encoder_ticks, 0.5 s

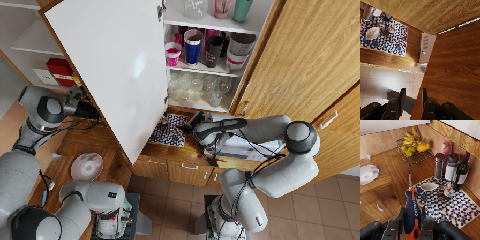R joints -66 53 78 -160 20 202 -82, 454 -73 484, 38 66 -65, 82 -57 -10, 29. L joints -5 -44 25 -149 -25 112 18, 366 308 750, 25 -60 -76, -1 -79 62, 30. Camera -150 -37 1557, 53 -1 -85, 2 -100 2
1292,2655,2935,233,2274,4341,1121,29,1995,1544,2335,349,1769,3320,2258,30

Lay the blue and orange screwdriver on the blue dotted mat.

1432,2705,2784,301,2208,4368,1135,0,1928,1586,2358,341,1664,3318,2256,20
